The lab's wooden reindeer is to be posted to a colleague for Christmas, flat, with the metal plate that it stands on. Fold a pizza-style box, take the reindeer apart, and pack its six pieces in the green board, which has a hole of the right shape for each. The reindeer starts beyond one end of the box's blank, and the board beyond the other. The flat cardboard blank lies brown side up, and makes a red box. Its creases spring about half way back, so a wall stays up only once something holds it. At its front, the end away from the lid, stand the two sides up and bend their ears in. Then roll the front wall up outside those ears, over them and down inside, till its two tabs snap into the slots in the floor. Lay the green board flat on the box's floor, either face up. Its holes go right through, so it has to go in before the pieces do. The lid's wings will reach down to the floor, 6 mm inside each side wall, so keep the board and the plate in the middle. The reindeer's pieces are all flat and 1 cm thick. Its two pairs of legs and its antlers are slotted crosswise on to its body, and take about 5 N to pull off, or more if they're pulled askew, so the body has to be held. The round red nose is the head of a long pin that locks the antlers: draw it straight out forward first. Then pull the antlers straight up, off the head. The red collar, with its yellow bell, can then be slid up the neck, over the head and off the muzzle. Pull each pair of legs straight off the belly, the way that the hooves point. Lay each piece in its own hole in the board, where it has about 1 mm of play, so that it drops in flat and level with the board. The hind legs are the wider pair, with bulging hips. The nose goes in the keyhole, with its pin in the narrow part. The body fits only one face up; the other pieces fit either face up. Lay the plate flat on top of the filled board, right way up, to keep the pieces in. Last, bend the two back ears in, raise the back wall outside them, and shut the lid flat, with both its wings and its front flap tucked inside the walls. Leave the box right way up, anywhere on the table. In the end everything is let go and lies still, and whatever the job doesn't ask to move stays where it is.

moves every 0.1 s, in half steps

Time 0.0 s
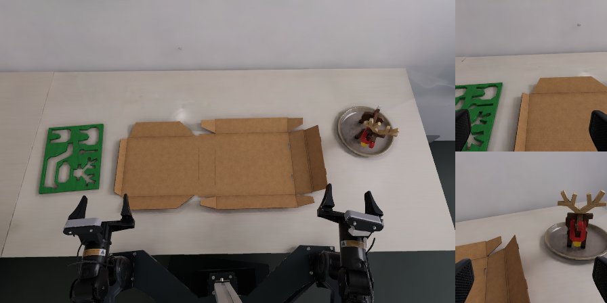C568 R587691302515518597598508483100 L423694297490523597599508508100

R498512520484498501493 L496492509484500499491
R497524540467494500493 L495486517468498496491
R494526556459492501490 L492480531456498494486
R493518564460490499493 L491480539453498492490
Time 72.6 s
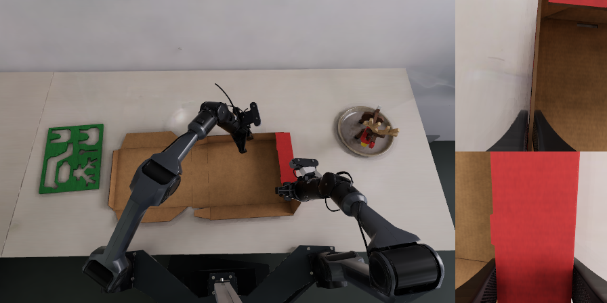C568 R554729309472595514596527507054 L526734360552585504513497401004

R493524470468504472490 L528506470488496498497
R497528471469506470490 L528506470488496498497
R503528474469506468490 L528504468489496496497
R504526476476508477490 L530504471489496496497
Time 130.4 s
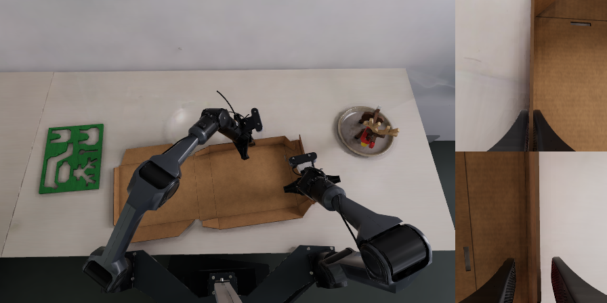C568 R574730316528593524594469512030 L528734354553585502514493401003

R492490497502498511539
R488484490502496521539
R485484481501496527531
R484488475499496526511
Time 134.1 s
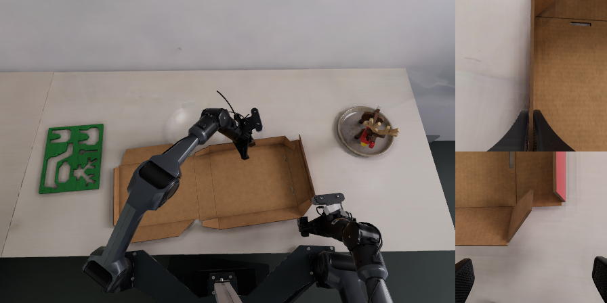C568 R573726287485594529598511514099 L528734354553585502515493401003

hold
hold
R500520500501502496500
R500542498501504494500
R500556502501506492500
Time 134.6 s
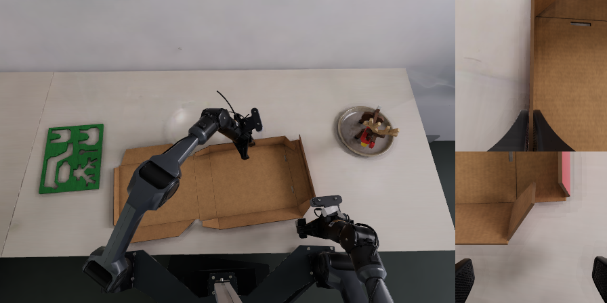C568 R572730286486595529599511513099 L528734354553585502515493401003

R503560505504504491500
R501540516504502491500
R499520528506502489500
R498502532503498494500
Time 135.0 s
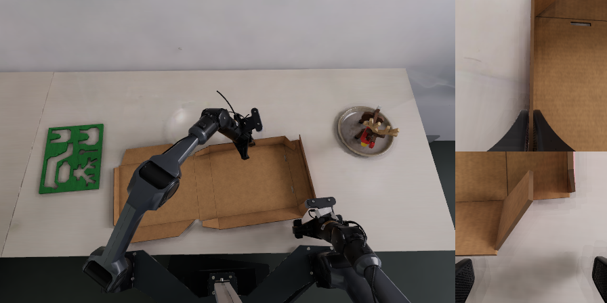C568 R572737287491595529599506512099 L528734354553585502515493401003

R500492533502496500500
R498486534501492506500
R496484534499490508500
R496484536496488509500
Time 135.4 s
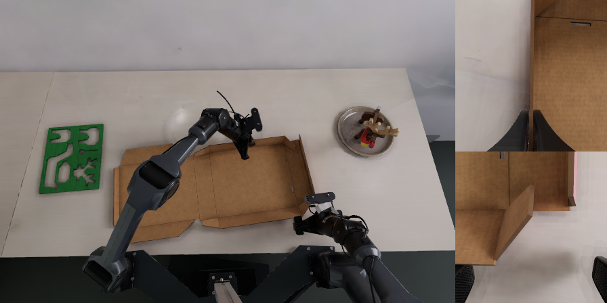C568 R572736289488596526598508516099 L528734354553585502515493401003

R495484540496486511500
R497486542494484513500
R496488544494482513500
R496492544492480513500
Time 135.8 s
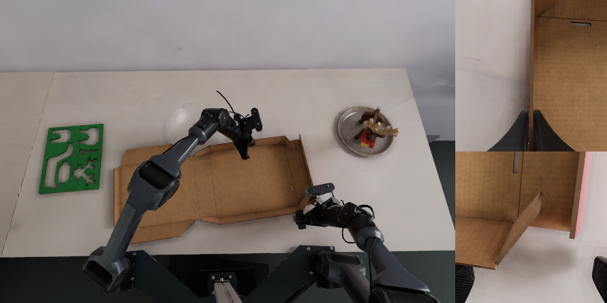C568 R571734293479596518595516525099 L528734354553585502515493401003

R497494542490480512500
R497496542488478512500
R497500540486476510500
R495500538486478510500
